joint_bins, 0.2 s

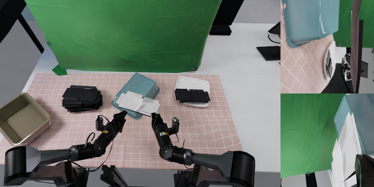R joints 65 72 -27 76 -51 39, 270 -103 201, 93 24 -29, -28 -9 -96, 0. L joints -66 73 -31 -70 -39 -37, 256 52 201, 84 -43 -33, 28 -17 95, 51. Camera -101 -39 941, 56 1 -83, 2 -100 0

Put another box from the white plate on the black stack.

128 128 128 128 128 128 0 103 154 102 101 101 127 128
